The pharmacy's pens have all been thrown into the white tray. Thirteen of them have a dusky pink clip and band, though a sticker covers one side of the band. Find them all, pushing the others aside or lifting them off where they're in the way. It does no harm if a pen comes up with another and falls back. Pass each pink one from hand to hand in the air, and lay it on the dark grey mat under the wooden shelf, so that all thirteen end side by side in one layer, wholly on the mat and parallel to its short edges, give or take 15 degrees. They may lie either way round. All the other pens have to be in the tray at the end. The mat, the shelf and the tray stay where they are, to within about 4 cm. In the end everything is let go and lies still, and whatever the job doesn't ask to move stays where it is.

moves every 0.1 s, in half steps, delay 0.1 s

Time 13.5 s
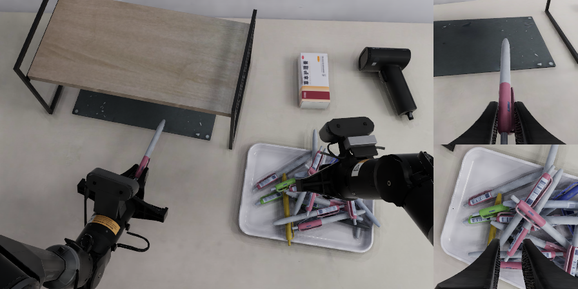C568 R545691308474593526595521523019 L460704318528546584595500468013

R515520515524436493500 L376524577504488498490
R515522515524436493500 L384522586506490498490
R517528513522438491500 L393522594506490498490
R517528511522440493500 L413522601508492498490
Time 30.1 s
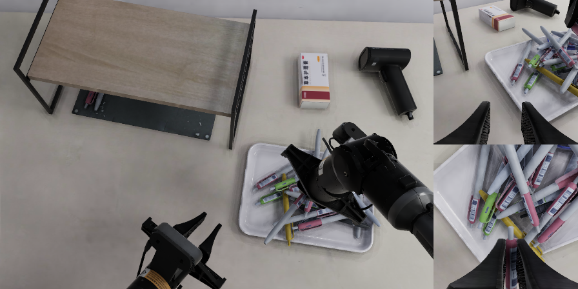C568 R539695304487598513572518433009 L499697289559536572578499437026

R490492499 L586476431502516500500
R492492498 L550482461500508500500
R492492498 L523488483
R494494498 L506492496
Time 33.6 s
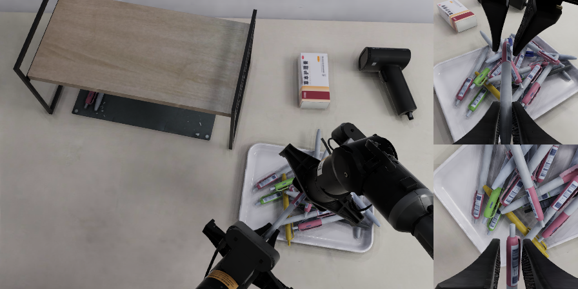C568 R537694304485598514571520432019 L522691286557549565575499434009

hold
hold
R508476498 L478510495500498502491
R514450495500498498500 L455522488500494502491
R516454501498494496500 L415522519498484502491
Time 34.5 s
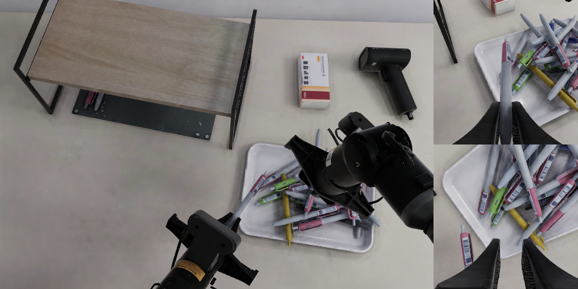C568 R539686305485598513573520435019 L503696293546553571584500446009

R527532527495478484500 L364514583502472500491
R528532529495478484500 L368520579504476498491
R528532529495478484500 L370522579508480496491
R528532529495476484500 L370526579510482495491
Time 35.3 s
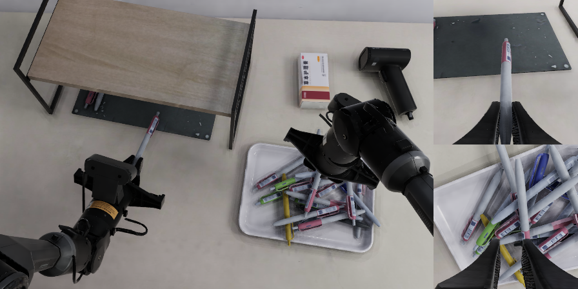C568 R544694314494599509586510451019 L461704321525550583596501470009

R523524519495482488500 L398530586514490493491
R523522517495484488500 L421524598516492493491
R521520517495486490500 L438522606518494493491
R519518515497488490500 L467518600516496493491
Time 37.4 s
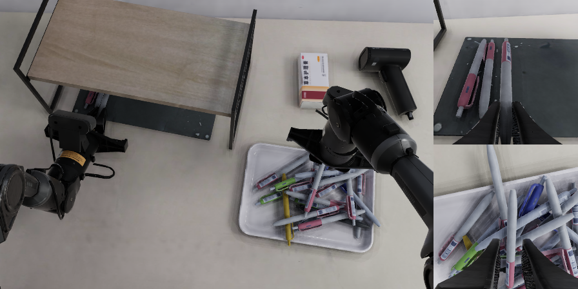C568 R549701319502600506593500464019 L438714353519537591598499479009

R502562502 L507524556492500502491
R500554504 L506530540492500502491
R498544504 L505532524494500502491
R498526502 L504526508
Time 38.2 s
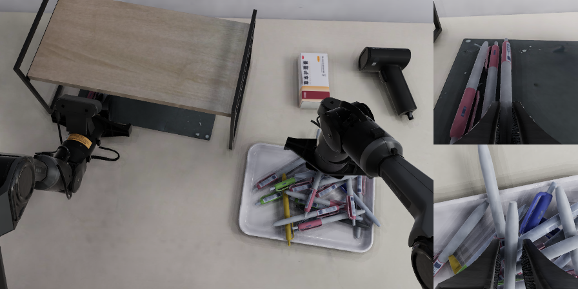C568 R550711320504600506594499465019 L438719362518538591598500480009

R500504498 L506506500
R500504500500502500480 L504506500496500500514
R500502500500500500480 L502504500498500500508
R500500500500500500491
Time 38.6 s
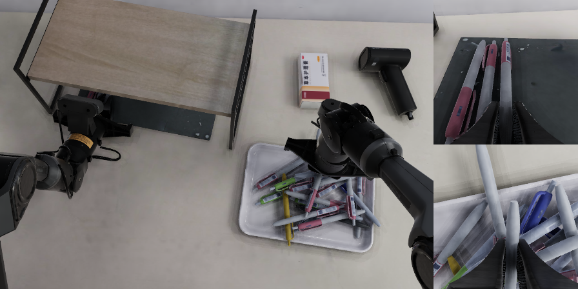C568 R550712319504600506593499464009 L439720362519539590598500480015

R500500500500500500491
R500500500500500500491
hold
hold
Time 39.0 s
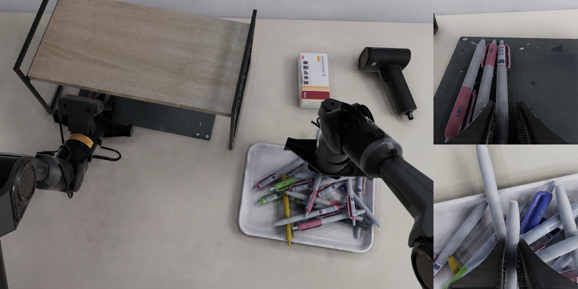C568 R550712320503600507593499464009 L439720362519539590598500480017

R500492500 L495488474
R500484500 L489478447
R498470498 L491462410
R498456500 L494446390504502500500
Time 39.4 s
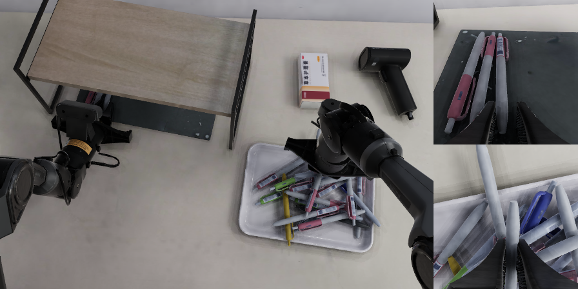C568 R550712319504600506593499464009 L439719356519541589598499480017

R494442498502502502491 L522440383506508500510
R492434498 L548442381506514500510
R485434489502508508491 L586448389504520500505
R477436479503514512491 L611454398504524502500
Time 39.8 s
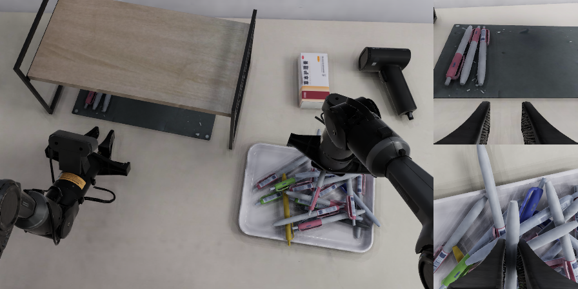C568 R551705319504600507593499463009 L444711337524541588597498475026

R464446466505524518491 L621458403504524502500
R455456454503530522491 L623462405504524500500
R451470445503534522491 L621464405508524498500
R449476447503534524491 L619464405508524498500
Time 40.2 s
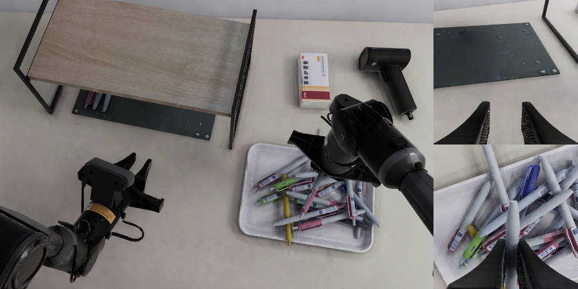C568 R547697314498600509587506451009 L465705320537541583592499460026

R451480455505532522491 L617464404508522498500
R456480460505530522491 L617464406506522498500
R464484468505524518491 L615470406504522500500
R469484474505520516491 L619470407502522500500
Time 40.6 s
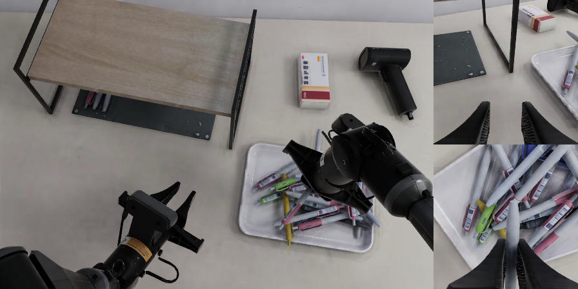C568 R541696307491599511577514438009 L485700306549537579585499448026

R475486483503512512491 L621468409502522500500
R482488493502506508491 L619468409502524500500
R488490497502502506491 L602474422502520500500
R490490497 L585478435502516500500
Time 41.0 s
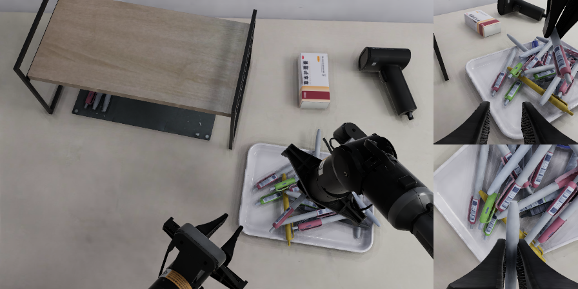C568 R539695304487598513571518432009 L508695288561536570576499435026

R490492497 L548486463502508500500
R490492497 L519494485
R490492499
R494496498
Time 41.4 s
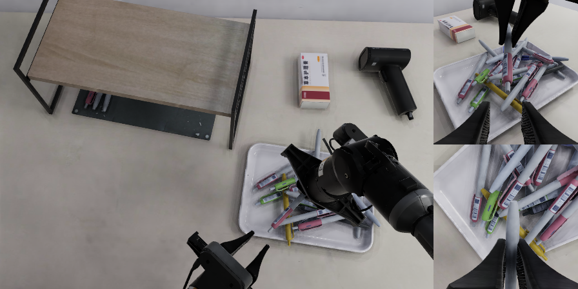C568 R538694304486598514571520432009 L516693282565535567572499431026

hold
hold
hold
hold
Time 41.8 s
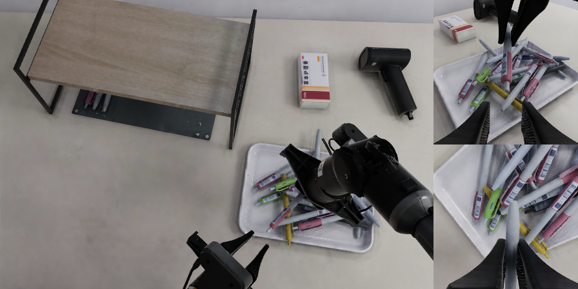C568 R537694304485598514570521432009 L516693282565535567572500431026

L515500515
L530500530502502498500
L540502542
L543502548
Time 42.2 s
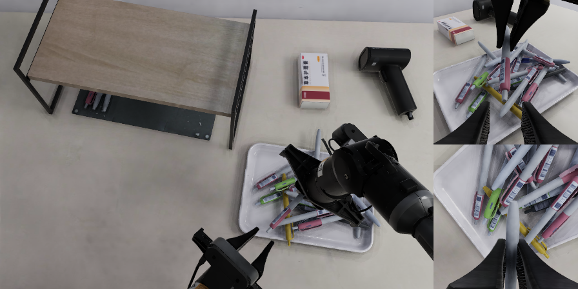C568 R537694303485598514570520432009 L519693284565535568572499431026

L536500538
L528500531
L515500517
L506502508
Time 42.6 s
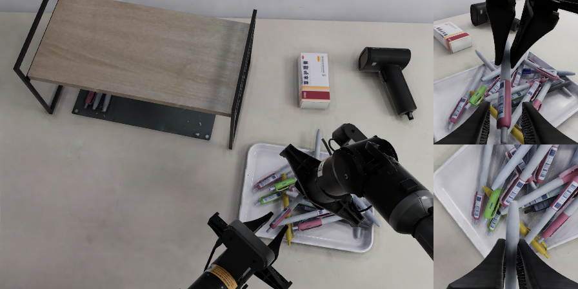C568 R537694303485598514570520432009 L525693290565534567572499431026

L502502504
hold
hold
hold
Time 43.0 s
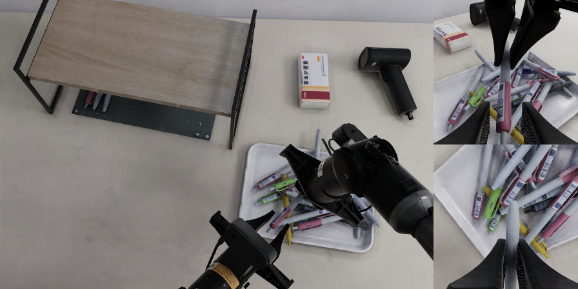C568 R537694303485598514570520432009 L526694290565535567572499431026

L500498502502502500473
L500500502502500500473
L500500500500500500488
L500498500500500498490
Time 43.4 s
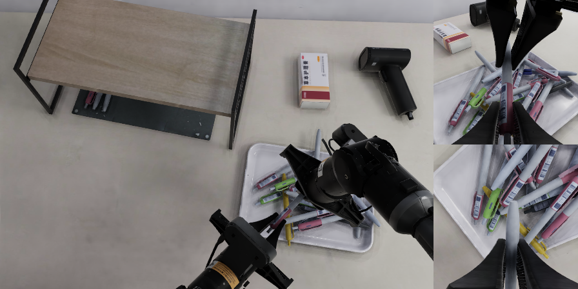C568 R538694303486598514571520432009 L526694291566535567572499430010

L500498500500500498490
L500500500500500498490
R500498502500500500514
R500498502500500500511
R500498500500500500507
R500498500
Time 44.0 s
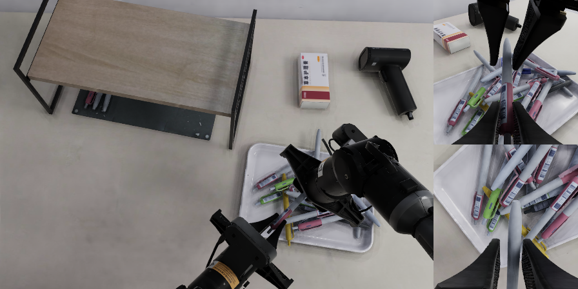C568 R538694303486598514571520432019 L526694291566535567571499430010

hold
hold
R504474498 L474514493500496502490
R510448493500502500500 L449528485498492504491
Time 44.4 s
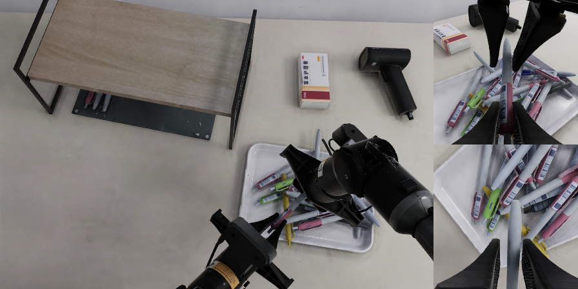C568 R538693304485598515571521432019 L526694291566534567571499430010

R514456491498510500500 L400530507490478507491
R515476487496516500500 L367522531484468509491
R513506489496522500500 L349514556484460509490
R516522491496526498500 L340512571484458509491
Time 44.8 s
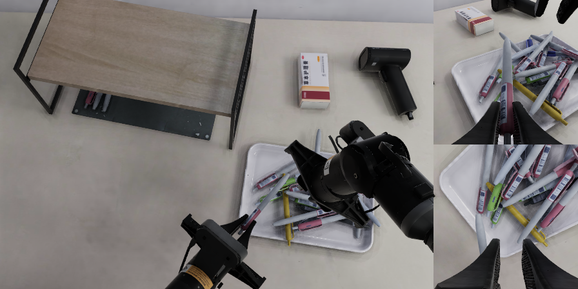C568 R538687302485598515567521429019 L510698293557539572578500438010

R518536491496528498500 L342520575486462507491
R518540493496528498500 L346526576488466505491
R518542495498528498500 L356528580494472502491
R518544495498530498500 L362526584498476500491
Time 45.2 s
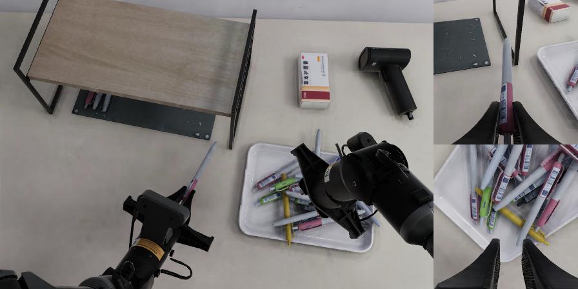C568 R539691301486598515555520419019 L483701307537546581591500458010

R518546495496528498500 L366528587502480498491
R518546495496528496500 L369532589504482498491
R518544495496524496500 L377534593504484498491
R518542495496522496500 L385532596506486498491
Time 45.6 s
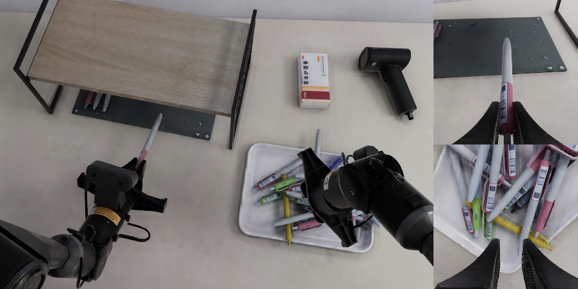C568 R540696300488598516542520412019 L462705320527546585595500470010

R516538493496520496500 L410528609510488497491
R516536493496518496500 L428528616512492497491
R514532495496514496500 L460524612514496497491
R514530495496512496500 L484520603512498497491
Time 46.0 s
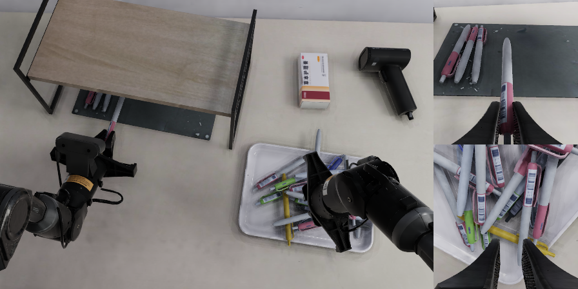C568 R541700299490598517530519406019 L443712340519541589598499479010

R512524495496508496500 L497512564508500500491
R512518495496504496500 L500506530
R512516495 L498506506
R512514495 L500504502
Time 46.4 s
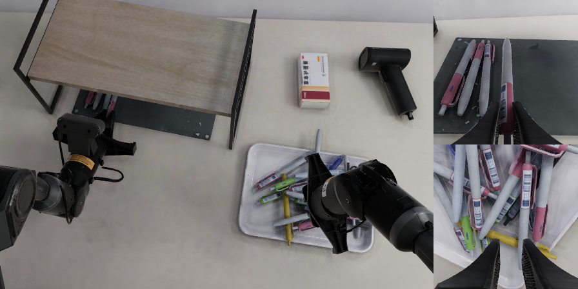C568 R542702299490598517526519405019 L443714350519536591598499479010

R512514495 L498504502
R510514495 L498504502
R508512498
R506508500
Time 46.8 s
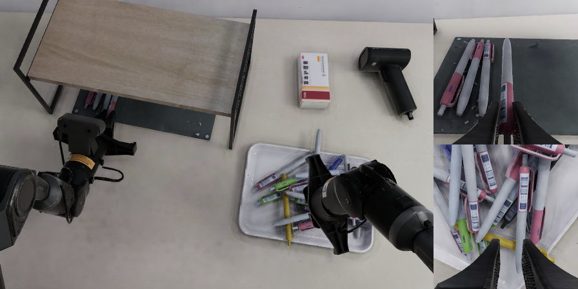C568 R542703299491598515526517405019 L443714350520537591598499479010

R504504500
hold
hold
hold
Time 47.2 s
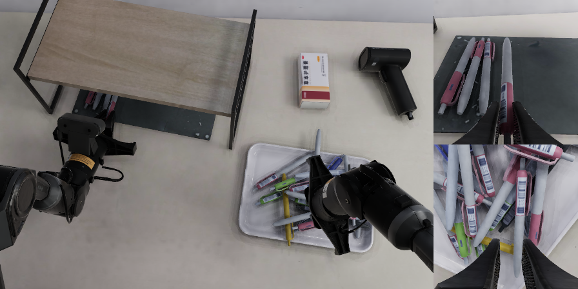C568 R543704298492599515526517405019 L442715350519537591598499479010

hold
R486520501 L501502520
R474542501 L502508538
R476552503 L505514552
R482552505 L505520556
R490532505 L504522542
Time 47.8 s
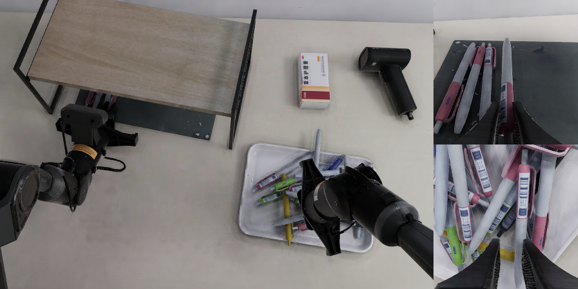C568 R541710299493599515525516405019 L443716357519537591598500479010

R492514502 L503524524
R494504500 L503516510
R496504498 L500508502
R498504494
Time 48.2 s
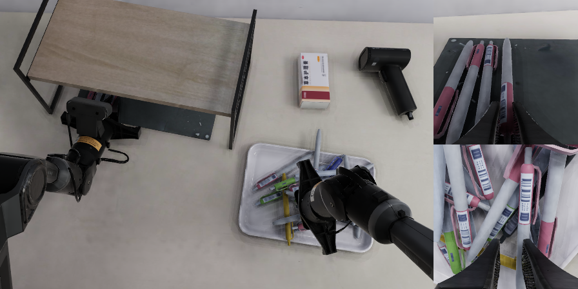C568 R540713300492598516525517405019 L443720361519538591598500479010

R497506490
R499508486
R499510484
R501514480 L502498502500500500514
